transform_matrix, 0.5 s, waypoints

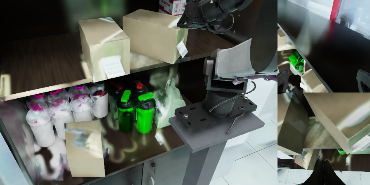R 219 -327 606, 76 21 -61, 8 -97 -24, 0. L 143 296 674, 71 -14 -69, 70 19 68, 86. Camera -287 29 830, 72 -33 -61, -40 -92 3
right matrix: 0.646 0.077 0.760 0.219 -0.136 -0.968 0.213 -0.327 0.751 -0.241 -0.614 0.606; gripper: 0.000
left matrix: -0.034 0.703 0.710 0.143 0.971 0.192 -0.144 0.296 -0.237 0.684 -0.689 0.674; gripper: 0.086

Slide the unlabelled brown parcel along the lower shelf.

right matrix: 0.661 0.107 0.742 0.231 -0.168 -0.943 0.286 -0.313 0.731 -0.314 -0.606 0.596
left matrix: 0.411 0.630 0.659 0.140 0.893 -0.132 -0.431 0.240 -0.184 0.765 -0.617 0.674; gripper: 0.084
